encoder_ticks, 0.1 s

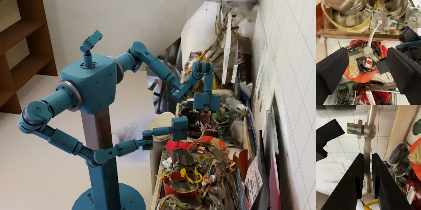R joints 139 -115 7 45 -61 -28 20, 548 259 235, 71 71 0, 0 1 -100, 10. L joints -147 -86 118 -92 -48 117 16, 586 253 293, 15 -34 -93, -91 -41 0, 50. Torso joints 383. Base. Head 21 48. Camera 1148 -1065 1366, -46 69 -56, 83 55 0
3630,740,2131,2564,1353,1731,2274,10,375,1065,3391,1003,1503,3381,2230,50,383,0,0,2048,2282,2590

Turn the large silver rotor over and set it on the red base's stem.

3643,747,2107,2569,1367,1722,2284,0,376,1085,3359,948,1471,3413,2214,50,383,0,0,2048,2281,2589
